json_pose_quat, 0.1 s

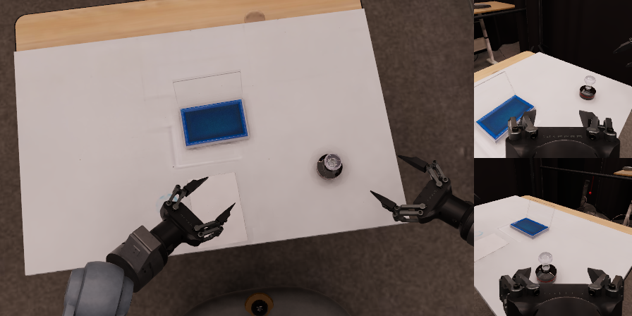R 350 -270 121, 64 60 -47, 68 -74 -1, 87. L 354 50 153, 53 -67 -52, -78 -62 1, 68. Camera 163 43 1219, 23 -3 -97, -14 -99 0
{"right": {"position": [0.350, -0.270, 0.121], "rotation": [0.190, -0.801, -0.310, -0.476], "gripper": 0.087}, "left": {"position": [0.354, 0.050, 0.153], "rotation": [0.216, 0.786, -0.378, 0.439], "gripper": 0.068}}

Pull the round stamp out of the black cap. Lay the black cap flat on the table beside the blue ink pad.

{"right": {"position": [0.356, -0.264, 0.104], "rotation": [0.205, -0.792, -0.329, -0.472], "gripper": 0.083}, "left": {"position": [0.360, 0.019, 0.140], "rotation": [0.235, 0.771, -0.403, 0.433], "gripper": 0.063}}
